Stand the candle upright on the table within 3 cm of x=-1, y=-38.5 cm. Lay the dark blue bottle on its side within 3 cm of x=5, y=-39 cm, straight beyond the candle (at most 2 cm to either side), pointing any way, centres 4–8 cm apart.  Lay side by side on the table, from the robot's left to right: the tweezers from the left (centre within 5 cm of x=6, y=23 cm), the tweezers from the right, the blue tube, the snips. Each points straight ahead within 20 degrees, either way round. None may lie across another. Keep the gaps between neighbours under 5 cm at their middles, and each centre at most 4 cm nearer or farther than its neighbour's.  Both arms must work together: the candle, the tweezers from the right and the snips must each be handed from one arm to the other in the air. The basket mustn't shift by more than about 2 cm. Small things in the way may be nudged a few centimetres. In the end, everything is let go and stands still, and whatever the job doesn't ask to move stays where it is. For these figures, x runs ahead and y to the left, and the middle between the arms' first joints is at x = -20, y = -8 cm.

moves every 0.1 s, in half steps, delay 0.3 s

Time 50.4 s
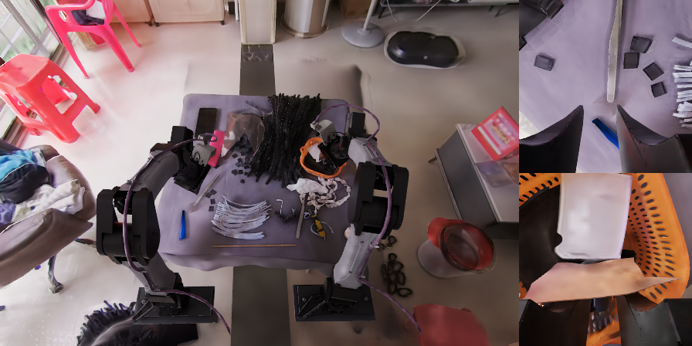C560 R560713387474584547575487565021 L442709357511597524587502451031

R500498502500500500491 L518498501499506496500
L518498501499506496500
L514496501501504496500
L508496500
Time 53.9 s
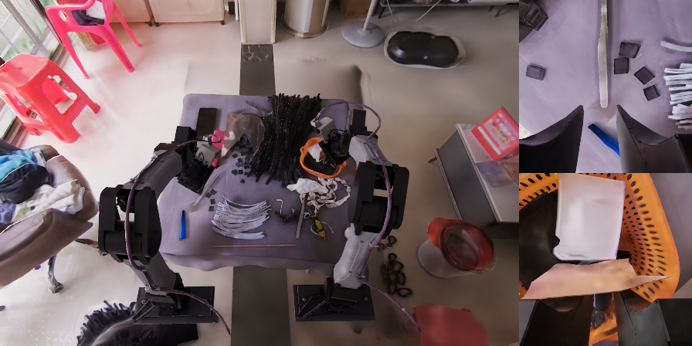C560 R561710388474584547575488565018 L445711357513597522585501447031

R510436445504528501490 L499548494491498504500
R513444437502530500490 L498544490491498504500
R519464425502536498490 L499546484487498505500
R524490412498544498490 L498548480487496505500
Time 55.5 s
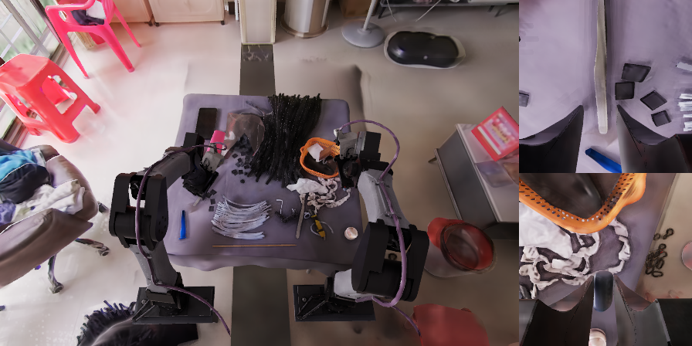C560 R567699358499584555598490517018 L446721357510598516585500447031

R528532423495540497490
R526544444497532496490 L500502500500498500469
R521554461499524496490 L500502500500498500469
R517562458495518497490 L500502500500500500486
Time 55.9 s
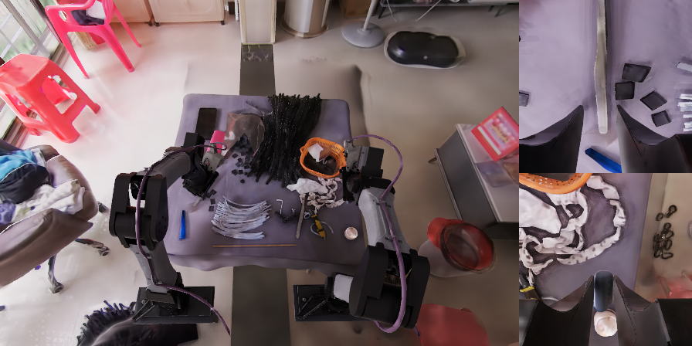C560 R569701347509584554599490499018 L446721357509598516585500447031

R513544463493514497490 L500502500500500500492
R511540471495512497490 L500502500500500500492
R510540478495510497490 L500502500500500500492
R509546472493508497490
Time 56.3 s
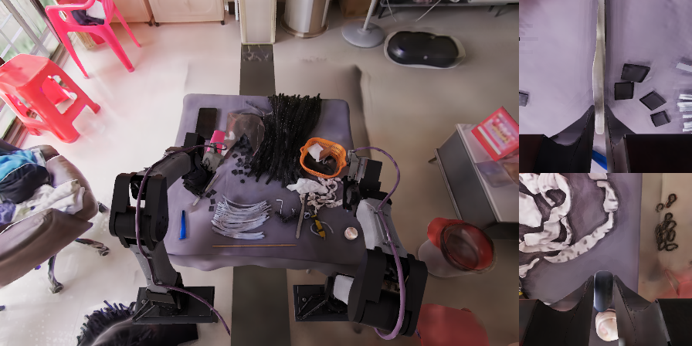C560 R571708344514583554599490490018 L446721357509598516585500447008

R509544470491508498490
R509538472491508498490
R509534474493508497490
R509534474493508497490
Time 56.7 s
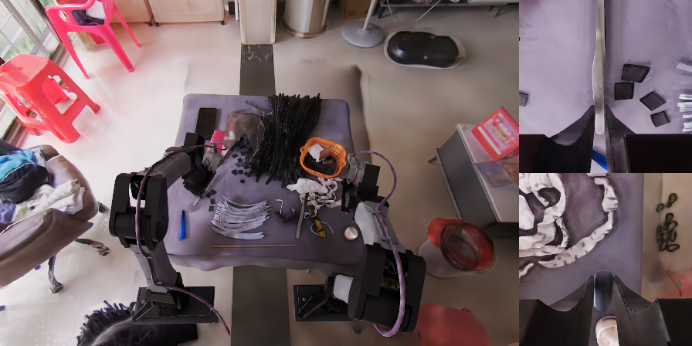C560 R571712344515583555599490489018 L446721357509598516585500447008

R509534472493506497490
R509534472491506498490
R509528472491506498490
R507522474493506497490
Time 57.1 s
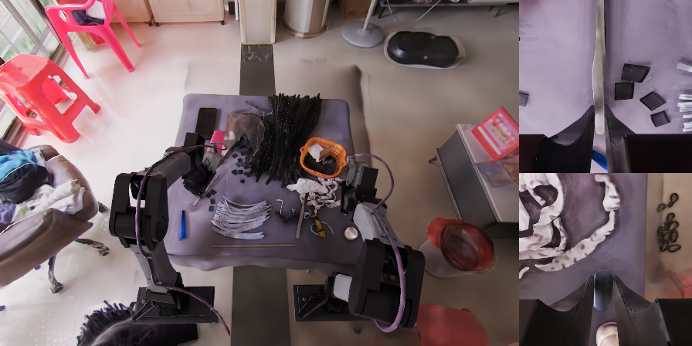C560 R572715344515582555599490489018 L446721357509598516585500447009

R507518474493506497490
R507518474493506497490
R507518474493506497490
R507518474493506497490
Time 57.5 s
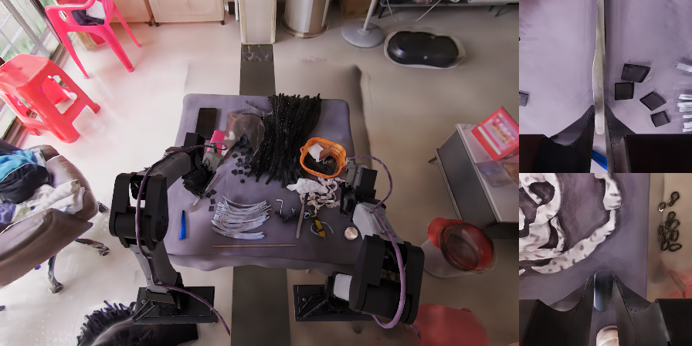C560 R572716344515583554599490489018 L446721357509598516585500447009

R508512478495506497490
R508504486497504496490
R506504489
R504504489
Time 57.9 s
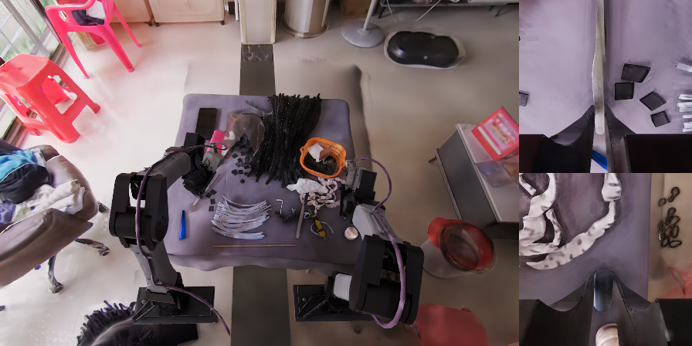C560 R572718342515584553599490488018 L446721357509598516585500447009

R502504491
R501502494
R499502496
hold
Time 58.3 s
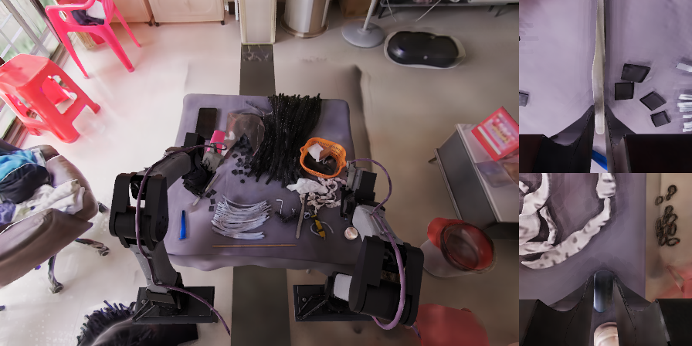C560 R573718341517584552598488486018 L446721357509598516585500447009

hold
R498502498498500502519 L499488496
R498502498498500502519 L498474490
R498500502500500502514 L489450476500494500492
R498494511 L480428461502488500492
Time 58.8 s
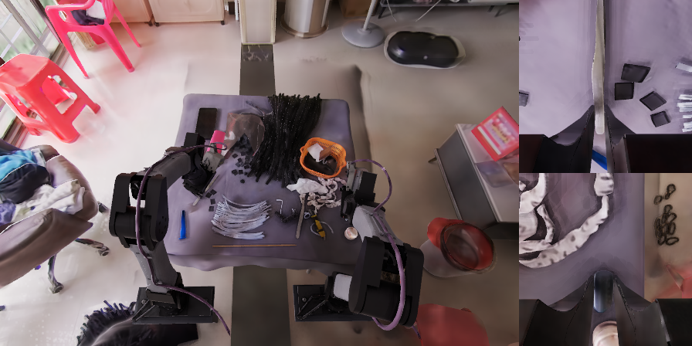C560 R573718341518584552598488486020 L446721357509598516585500447008

R498494511 L481424473508488499492
R500480510 L467434474512478500492
R500466510 L448452459508468500492
R501462514 L449464455506468499492
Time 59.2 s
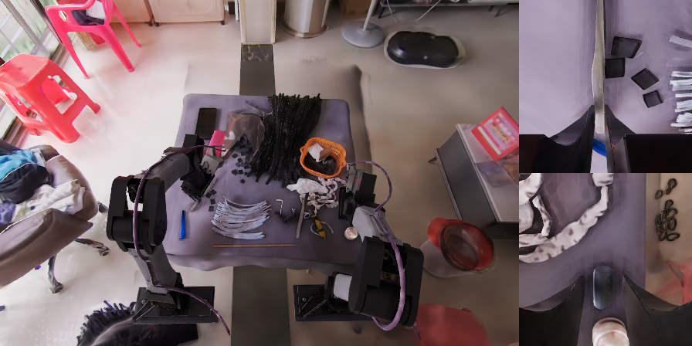C560 R573719339518585550598488486036 L445718352508599512586499449008

R501430526510500498500 L449468459508466499492
R497406527510500498500 L449472457508464499492
R497404529512500498500 L452474462508466500492
R475416527504502501500 L453474464508466500492
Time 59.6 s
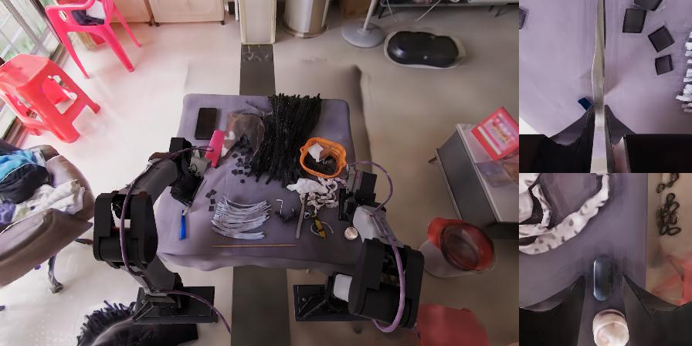C560 R572718337517587547598488486036 L438714345506599514592500461008

R445432512493504507500 L450476463510464500492
R439444511491506508500 L451478465510466500492
R433462513489512508489 L453478464511466502492
R426484508484514511489 L453480464509466502492
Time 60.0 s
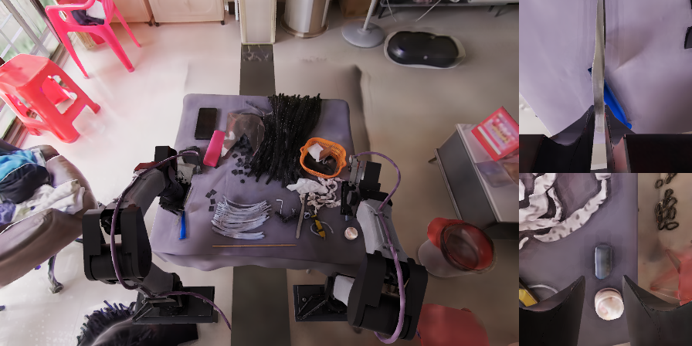C560 R570707337516589543598489486036 L431713337504599514597499478008

R427494503484514511493 L455480466509468502492
R425496502484516511500 L456488470509472502492
R419496503482516512500 L458496471509474502492
R421496505484514511500 L463500474507476503492
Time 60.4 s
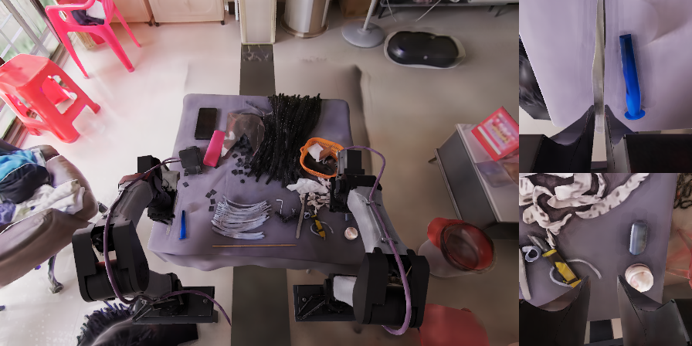C560 R558704335512594531599493486026 L424713329501599515600500495008

R425502504484514513500 L472508483507482503492
R430504505486514513500 L480510492509488502492
R434504504486512515500 L487510494507492503492
R442502505488508512500 L489506498506494501492
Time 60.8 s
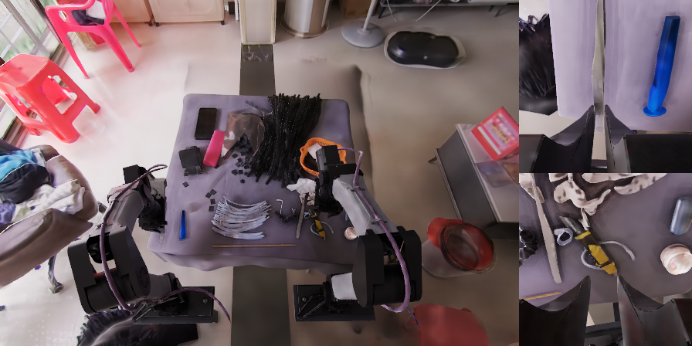C560 R547705332509598517598494482026 L418716324499599516600500509008

R450504507492506512500 L490502502504496501492
R459506508494504511500 L492500501
R465506507496504511500 L492500501
R467504508496502509500 L494500499
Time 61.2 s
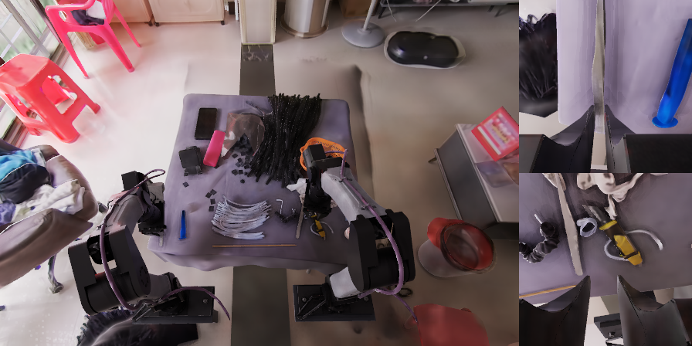C560 R539708331506600508597496477026 L417719323497598517599500512008

R467504510496502509500 L494500501
R467506510498500509500 L494500501
R467504510498500509500 L494500501
R472500511500500508500 L494498501
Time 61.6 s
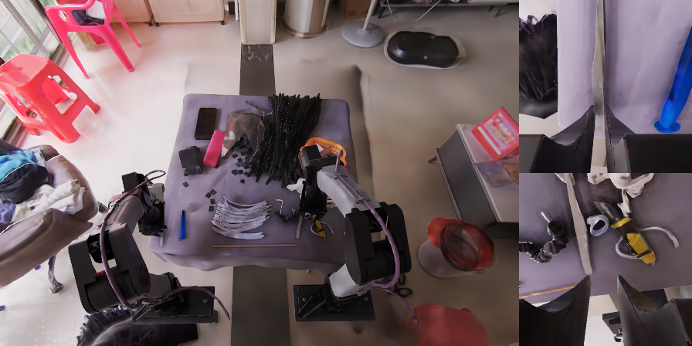C560 R537710330503600503597497474026 L417721323497598517599501512008

R476498515501500508500 L494498499
R479494516503498506500 L494498499
R481492516503498506500 L494498499
R481492516503498506500 L494498499
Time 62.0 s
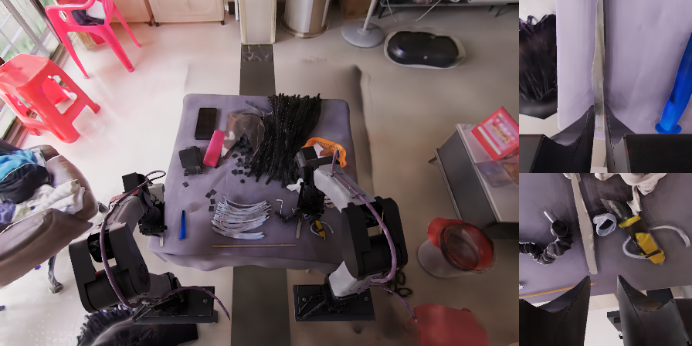C560 R535712329502600499596498473026 L417721323497598517599501512008

R483492515505498505500 L494498499
R486494511 L494498499
R491498506 L494498499
R495498505 L494498499
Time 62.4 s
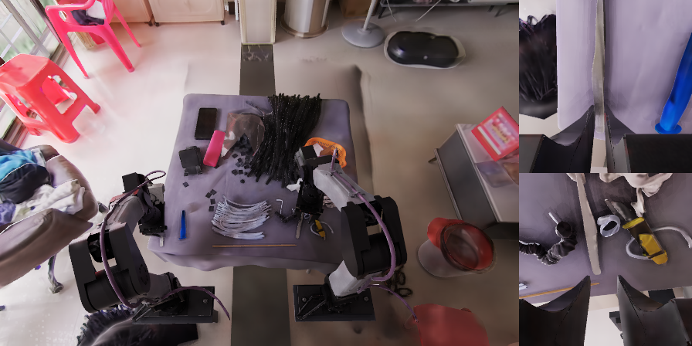C560 R534711330501600500596499473026 L417721323497598517599501512008

R499500504 L494498499
L494498499
L494498499
L494498499
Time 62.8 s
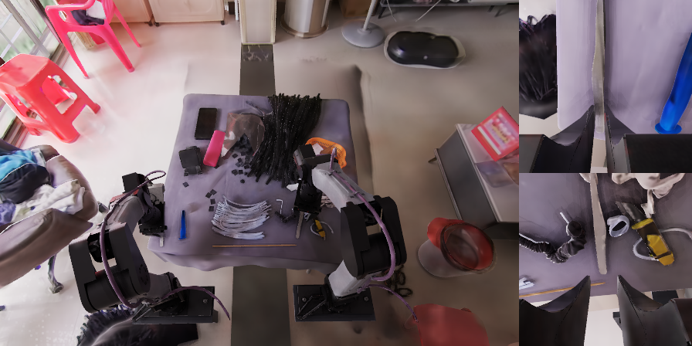C560 R532711331500600501596501474026 L417721323497598517599501512008

L494498499
R497516496 L494498499502498502518
R494530491 L494498499502498500518
R495534483 L494498499502498500514
R500540469489500498500 L506500501503500495500
R503538473489500498500 L506500501503500495500
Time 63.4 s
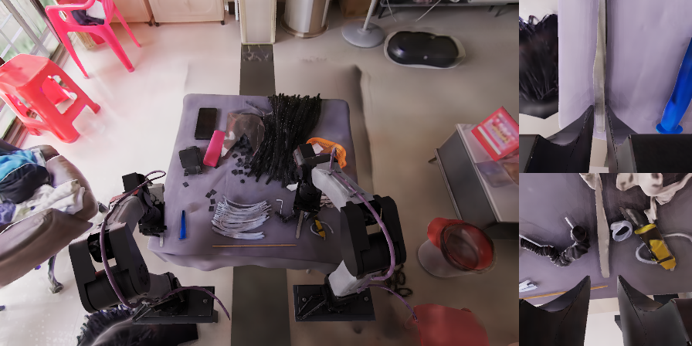C560 R531711333499600504596502474026 L416721323495598517599502513017

R503536473491500498500 L506500501503500495500
R503528473491500498500 L506500501503500495500
R505526473491500498500 L506500501503500495500
R506528477493500497500 L506500501503500495500
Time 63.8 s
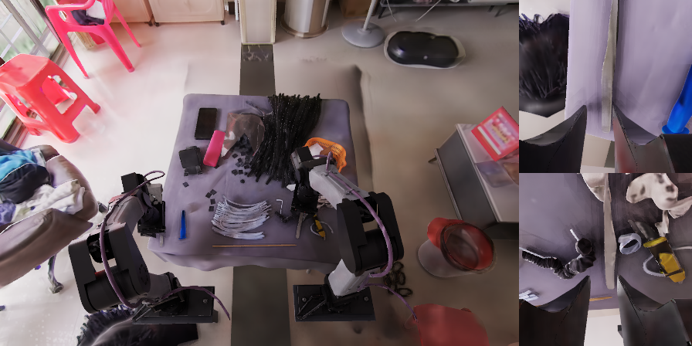C560 R530716333498600504597503474026 L415721323494598517599504514024

R505530475493500497500 L506500501503500495500
R505530475491500498500 L506500501503500495500
R507528474491500498500 L506500501503500495500
R507522474491500498500 L506500501503500495500
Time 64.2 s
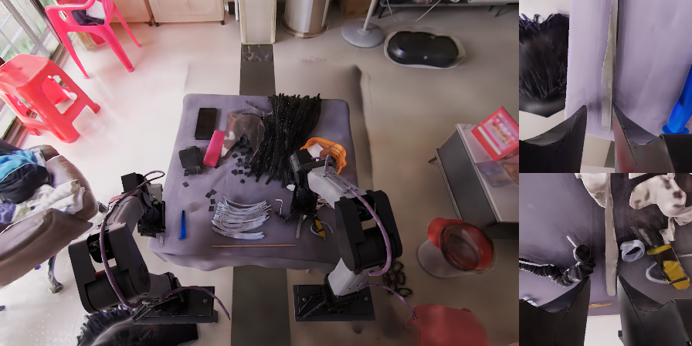C560 R530718333498600505597503474026 L415721323494598517599504514024

R507516474491500498500 L506500501503500495500
R508514476493500497500 L506500501503500495500
R508514476493500497500 L506500501503500495500
R508512476493500497500 L506500501503500495500
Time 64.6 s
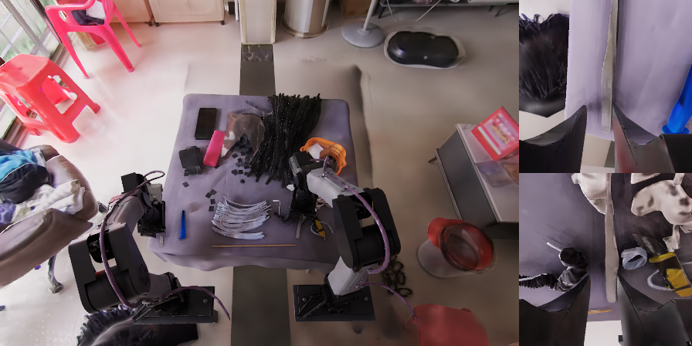C560 R530720333499600504597502474026 L415721323494598517599504514024

R508512476493500497500 L506500501503500495500
R505508483 L506500501503500495500
R504504489 L506500501503500495500
R503502493498500498475 L506500501503500495500
R501502496498500500475 L506500501503500495500
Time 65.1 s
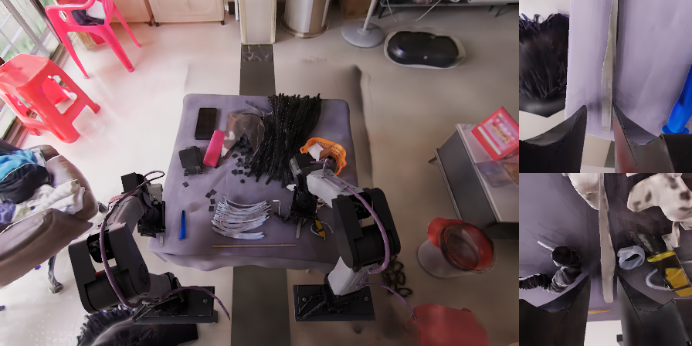C560 R530722331499600502597501474026 L415721323494598517599504514024

R498500498500500502488 L506500501503500495500
R498500498500500502492 L506500501503500495500
R498500498500500502492 L506500501503500495500
R498500498500500502492 L506500501503500495500
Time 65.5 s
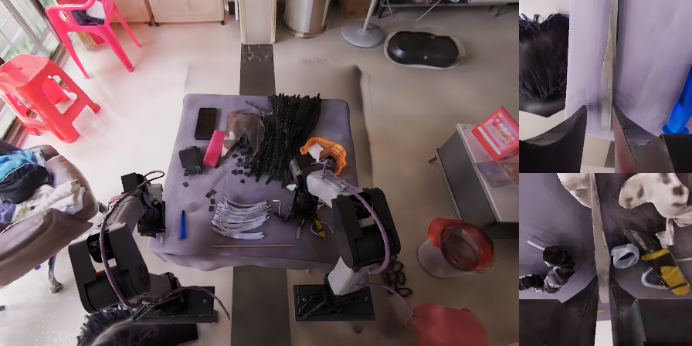C560 R531722330501600501597499474009 L415721323494598517599504514024

L506500501503500495500
L506500501503500495500
L506500501503500495500
L506500501503500495500
L506500501503500495500
L506500501503500495500
L506500501503500495500
L506500501503500495500
R498482498 L506482501503500495500
R496464499 L507464503503500495500
R489428508500508502492 L512424508503496493500
R481392530507516503492 L511384526509494496500
R468396557515528505492 L526382562520480500500
R461418564518538507492 L550406570518468499500
R468448545511536504492 L548440550511466496500
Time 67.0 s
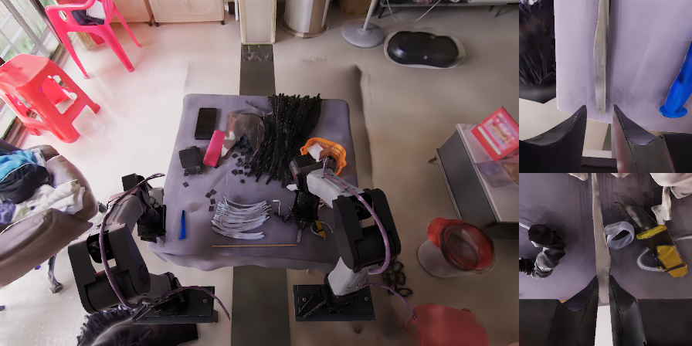C560 R531718327501600494596497473009 L417718318498600509599501514024

R467464539507540503492 L553456545507456495500
R465474541503546504492 L561464545505450493500
R472480536502536502492 L548468540505460495500
R472482536500540502492 L549468542506454497500
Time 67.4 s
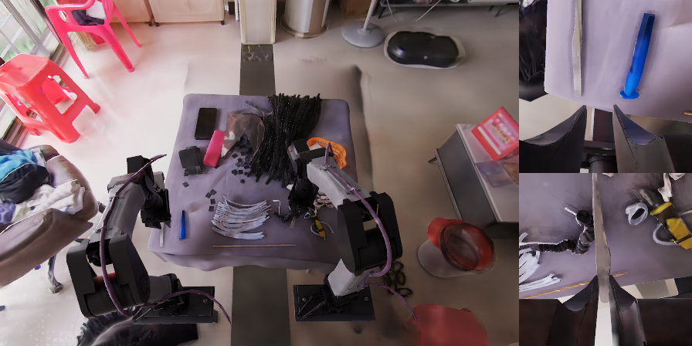C560 R526707333498600499591501458009 L424707325498599512597499524024

R467482539500544502492 L557466544503450495500
R462484546503552504492 L570464550503444493517
R460486546503556504492 L575462553503440493517
R460484546501558504492 L575462553503436493510
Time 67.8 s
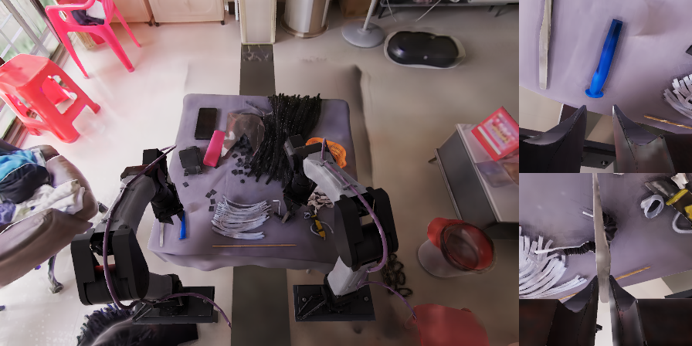C560 R522706337497600498581501442009 L433705329498600509591498542024

R458484549501560504492 L575464555503436493500
R458484549501560504492 L575464553502436491500
R458484547501560504492 L577464553502436491500
R458484549501560504492 L579462554502436489500
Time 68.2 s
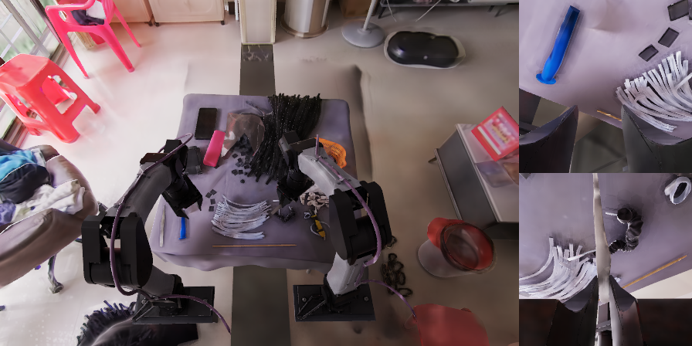C560 R516706342495600498563502423009 L446703335499600505577498563041

R458484549500560502492 L583464552502436489500
R461484550500558502492 L585464551502436487500
R462484548500558502492 L587462551500438488500
R466486545500554502492 L587460551499438486500
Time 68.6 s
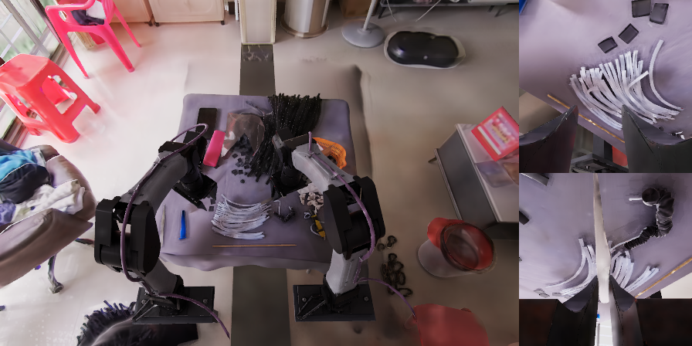C560 R510706347493600499539502408009 L458702341499600503557499582041

R469486540500548502492 L589462550499438486500
R480486532500534502492 L562466537502454487500
R488486525502522502492 L562470535500456488500
R495486519502512500492 L560470536500458490500
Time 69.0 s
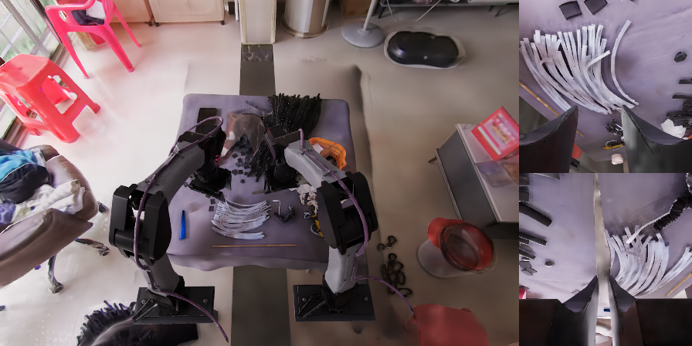C560 R504706353492600500514501401009 L471700348501600500532499595041

R497486515504506499492 L557472532500466490500
R497486515 L547484524500472492500
R496486513 L538492519500478492500
R498490511 L536496518503484493500
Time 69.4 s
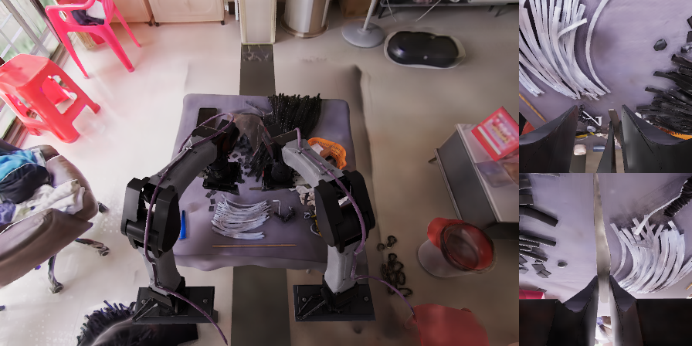C560 R502706354491600500502500400009 L480699352504600500512500599041

R501494506 L534494518503488493500
R503500504 L527490515503490493500
R503500504 L521490514505492493500
R503502504 L519488515505496493500
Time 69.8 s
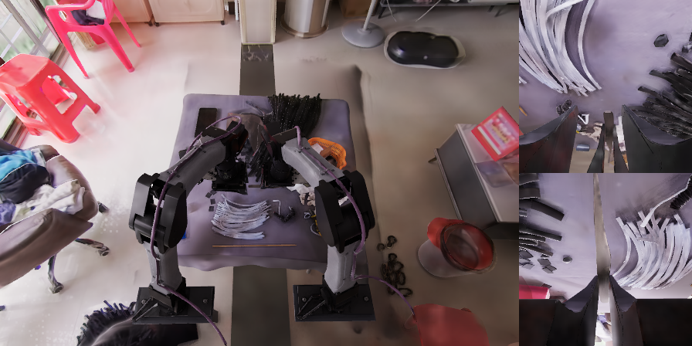C560 R502704356490600501501502400009 L485702353504600498502502600041

L518492509503498493500
L515498503
L515500503
L510498498
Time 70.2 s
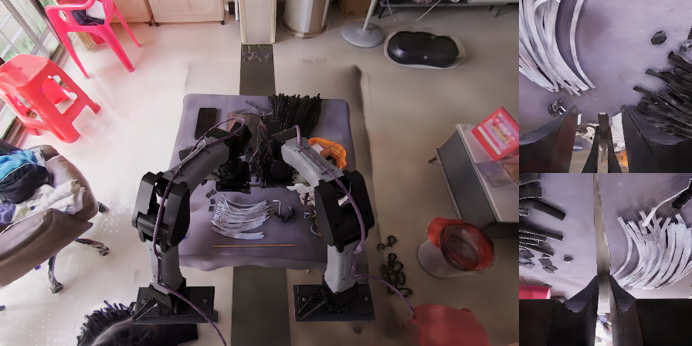C560 R502704356491600502501502400009 L487704355505600499499501600041

L507498495
L505494495
L505494495
L505494495
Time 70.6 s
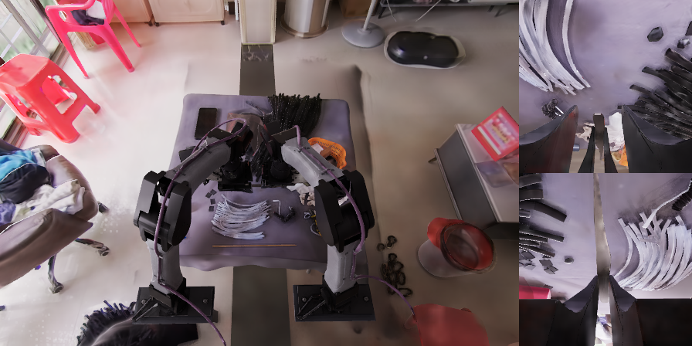C560 R502704356491600502501502400009 L488705356506600501498499600041

L505494495
L504494497
L502494498
L500494500
L500494502
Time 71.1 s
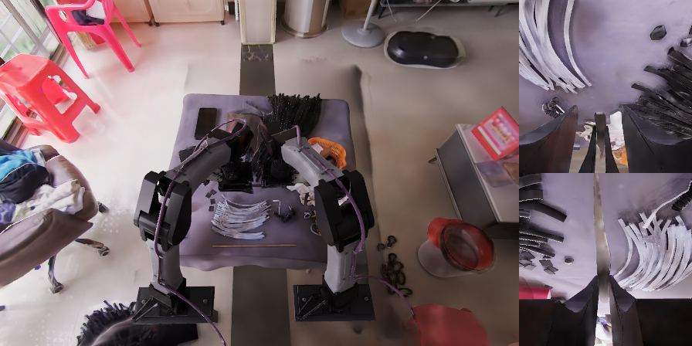C560 R502704356491600502501502400009 L489705356507600500498500600041

L500494502
L500494502
L500494502
L500494502
L501494504
L501494504
L501494504
L501494504
L501494504
L501494504
L501494504
L501496504
L500496502
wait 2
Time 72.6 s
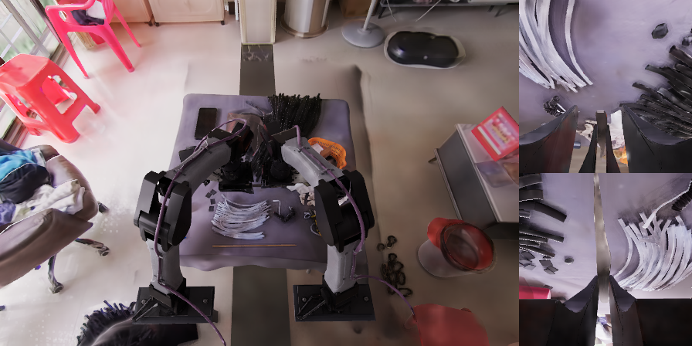C560 R502704356491600502501502400009 L489704355508600500498500600041

L500498502502500500460
L500498502502500500460
L500498500502500500479
L500498498500500500491
L500498498500500500491
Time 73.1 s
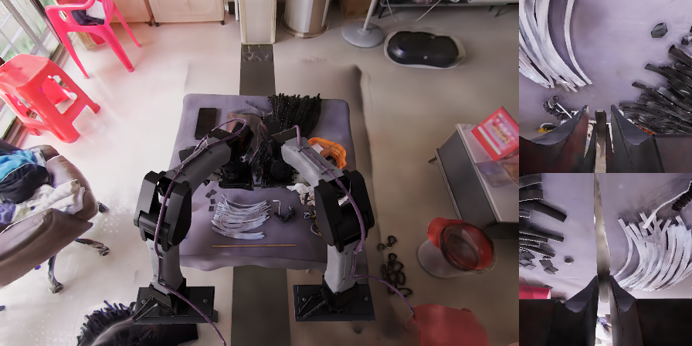C560 R502704356491600502501502400009 L489704356508600500498500600015

L500498500500500500491
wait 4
R500500500500500500526
R500500500500500500526
R500500500500500500520
hold
hold
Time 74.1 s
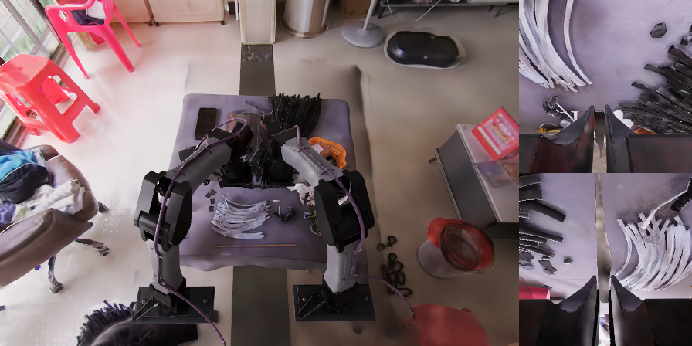C560 R502704356491600501502502400024 L489704356508600500498500600009

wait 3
R510484498 L486502499
R518468497500498500500 L469502500
R531458494502482500500 L444506494500512500491
R542454494506470501500 L416516485496524501491
R538460497509472502500 L430522483494524503491
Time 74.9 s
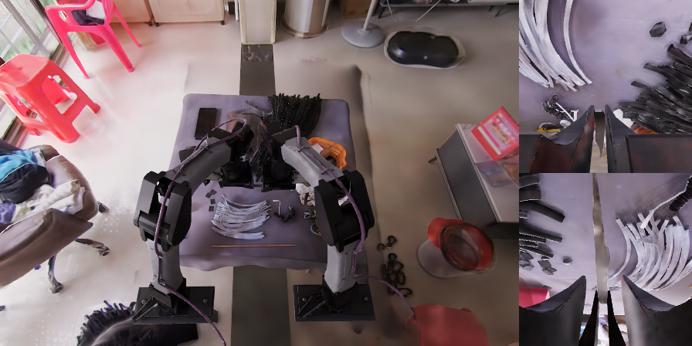C560 R502704355492600500502500400034 L489704356508600501498499600009

R537464493511464504500 L435526478494536501491
R538466487511456502500 L434526474494546501491
R547474479508450500500 L423526472494554499491
R549480477508446500500 L419526470494558499491
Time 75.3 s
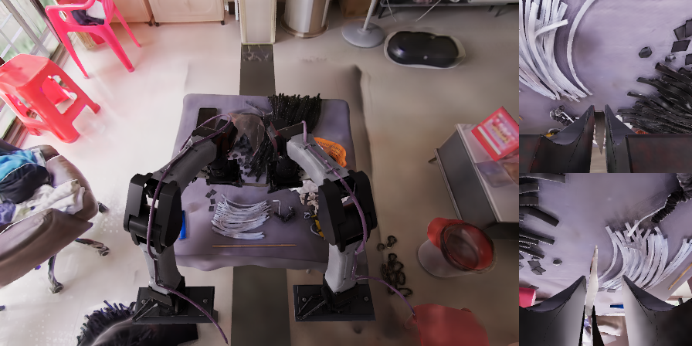C560 R507701353493600497514498401034 L479703356508600501504499600009

R550486472508444500500 L424524465492560500491
R551494466506442499500 L426524465492562500491
R550496464506442497500 L426526465492562500491
R551498466506442497500 L427528467492562500491
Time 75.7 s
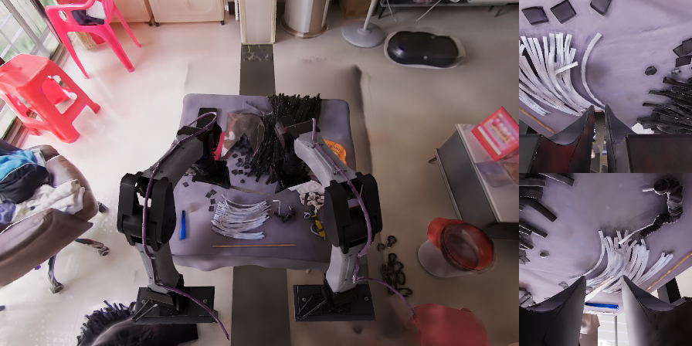C560 R512699352492600499536502407034 L468704356508600499526499597009

R553496466506442497500 L424530465490562500491
R553496468506442497500 L424532465488562500491
R551496470507442497500 L423536468488562500491
R551498470507440497500 L423538472488562500491
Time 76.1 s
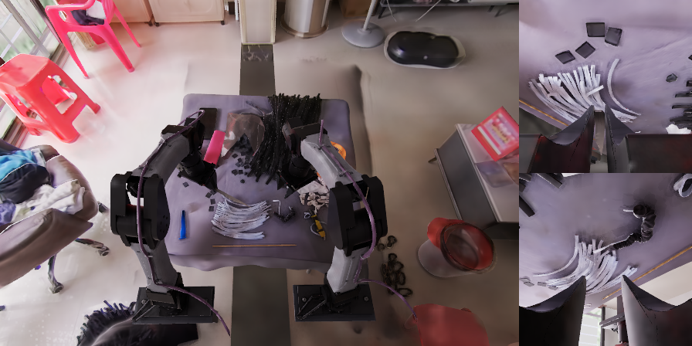C560 R518699348493600497561502421034 L457704354508600497550498586009

R551498470507442497500 L421540472486562501491
R552498472507442497500 L420538474486562503491
R552500472508442499500 L417536479488562502491
R550502474508442499500 L415532483490562502491
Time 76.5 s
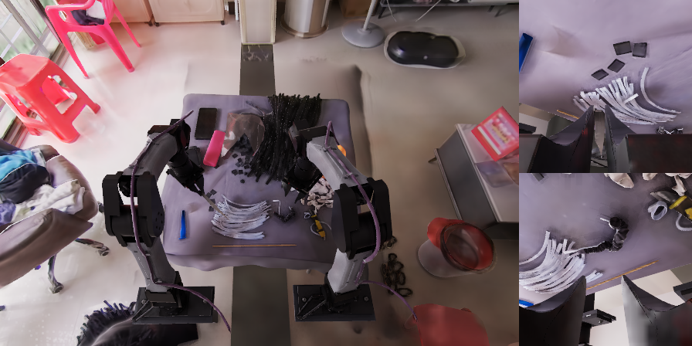C560 R524700344495600497581502441034 L447705351508599494572499570009

R550504474508442499500 L415534481490562502491
R548508475507442497500 L415534481490560502491
R546510475507442497500 L421544482490556502491
R545514477506442497500 L426554483490552502491
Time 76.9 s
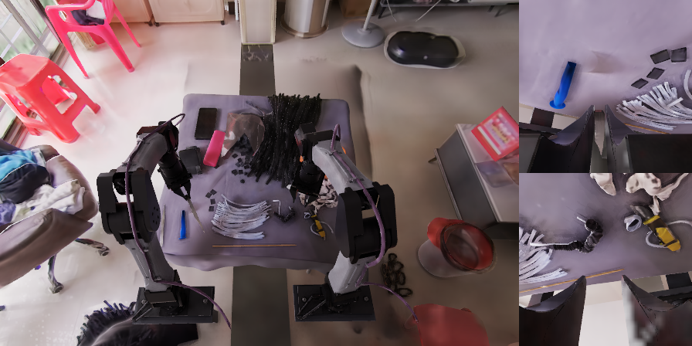C560 R531701340496600497594502466034 L436707348505599490588500548009

R541516480506444497500 L444566482488540500491
R535516483506450497500 L459572477486528501491
R532512484506458499500 L474572470484520499491
R528512485506462499500 L484566470484512499491
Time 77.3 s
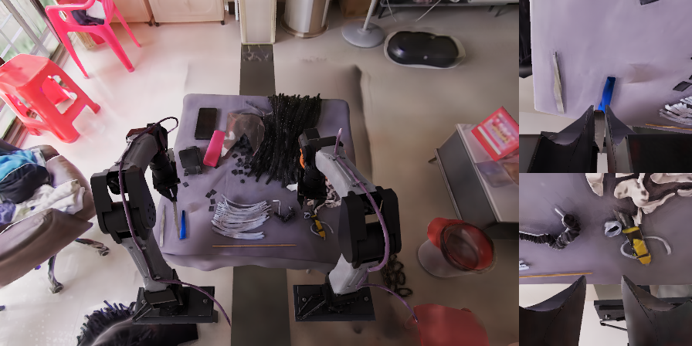C560 R536704337498600498600502494034 L425709348502599490597501525009

R524514487506466499500 L487560472484508499491
R520514488504470499500 L489556472484504501491
R518512488504476499500 L491552471484502501491
R516510489504478499500 L492546469486502501491
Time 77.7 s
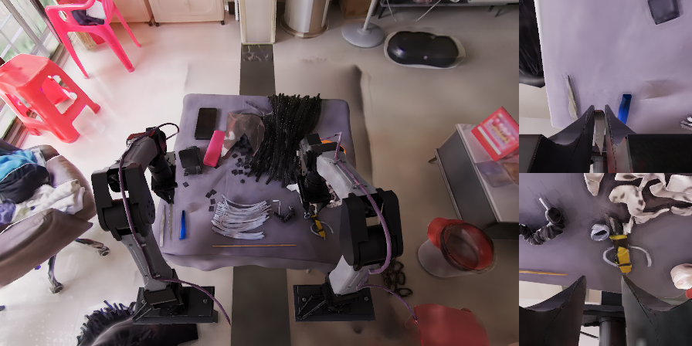C560 R539707336499600499599501516034 L422715349501599490599501516009

R516510489504480499500 L492540471486502499491
R516510489504478499500 L492536471486502499491
R513506492504484499500 L493534473486502499491
R511502492504490501500 L493534473486502499491
